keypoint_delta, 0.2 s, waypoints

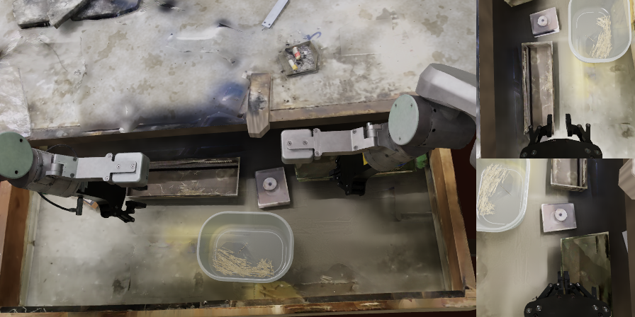R 36 801 294, -42 90 9, -1 -11 99, 2. L -295 776 268, 43 90 8, -4 11 -99, 23. Camera 845, -15 91 38, 99 16 0

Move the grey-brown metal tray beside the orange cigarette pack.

R500504501501500504501501495 L502504502499501496500500505
